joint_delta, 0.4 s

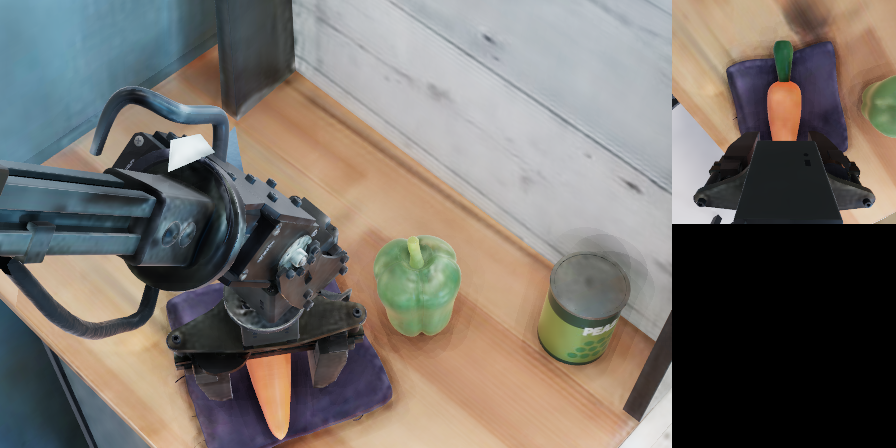R joints 16 19 32 13 33 -52, 286 93 31, 6 11 -99, 85 -53 -1, 44. Camera 123 -142 549, 40 44 -81, 74 -67 0

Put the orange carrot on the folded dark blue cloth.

R494480495488530511506
